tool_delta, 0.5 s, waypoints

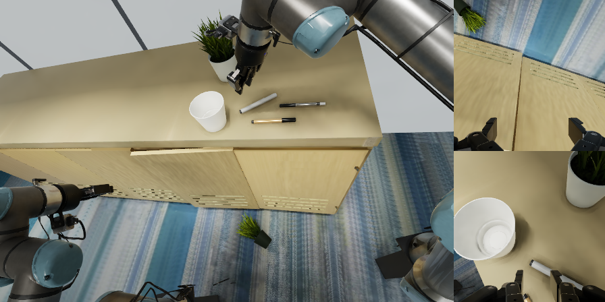R -64 423 496, -32 93 20, 66 7 75, 36. L -587 548 267, -8 89 45, -98 1 -17, 88. Camera 1394, -22 82 54, 97 26 0

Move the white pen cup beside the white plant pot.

R540460493500520529499
